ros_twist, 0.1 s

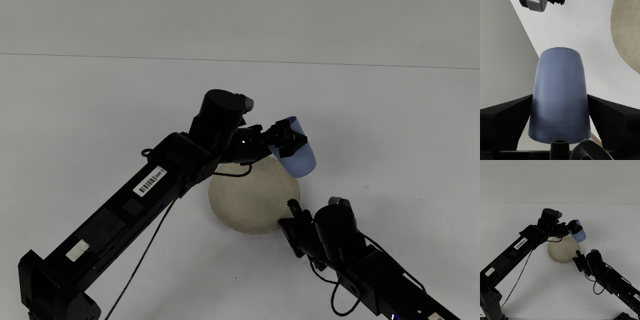R 307 -77 60, 59 53 -61, 46 40 79, 5. L 402 -77 209, 37 -80 -47, 28 58 -76, 67. Camera -34 6 883, 51 1 -86, 3 -100 1

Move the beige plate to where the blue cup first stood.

right_twist: {linear: {x: 0.009, y: -0.137, z: 0.003}, angular: {x: -0.03, y: 0.02, z: -0.39}}
right_gripper: {position: 0.000}
left_twist: {linear: {x: 0.007, y: -0.068, z: -0.038}, angular: {x: -0.21, y: 0.35, z: 0.15}}
left_gripper: {position: 0.027}
